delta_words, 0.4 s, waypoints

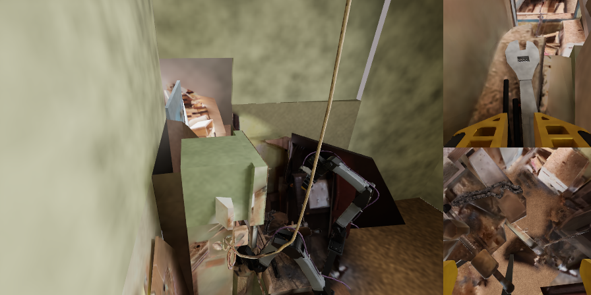R 558 819 1114, -41 86 29, 56 -1 83, 93. L 104 1154 848, -34 53 78, 93 8 35, 16. Camera 1201, 0 44 90, 100 0 0

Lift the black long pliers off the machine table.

R right 0 L right 15 up 26 near 33 tipaway 5 cw 4 tipleft 5 close 1
